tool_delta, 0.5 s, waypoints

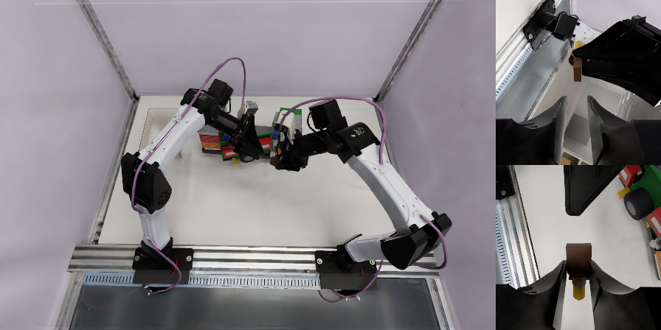R 89 676 399, -79 60 14, 27 13 95, 26. L 28 659 425, 87 39 -29, 41 -91 2, 24. Camera 956, 0 87 50, 100 1 0

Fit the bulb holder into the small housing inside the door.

R500501500499500500474 L501499541500500500499
